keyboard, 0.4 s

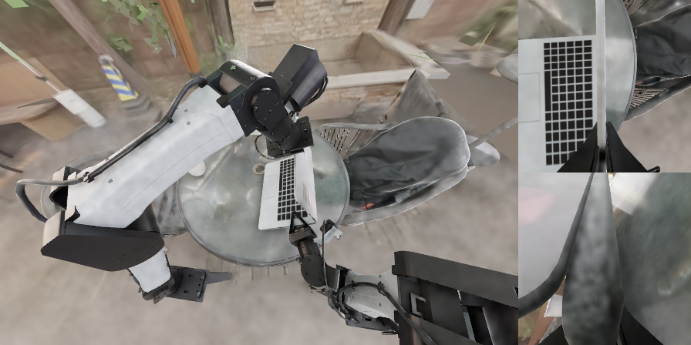R 91 494 152, -17 18 97, 45 89 -9, 16. L 84 295 275, 43 82 37, 90 -42 -10, 4. Camera 575, -6 82 56, 100 7 0

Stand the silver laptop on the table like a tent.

R> d1 f1 x16 L> a6 f3 w1 l2 x4
